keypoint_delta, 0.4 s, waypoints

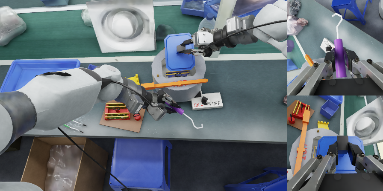R 64 586 476, -72 62 33, -2 -48 88, 22. L 35 684 283, 67 74 4, -61 58 -54, 18. Camera 850, -11 89 45, 99 12 0

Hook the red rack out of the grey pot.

R500501500500490519501511481 L504569519503489465476522457
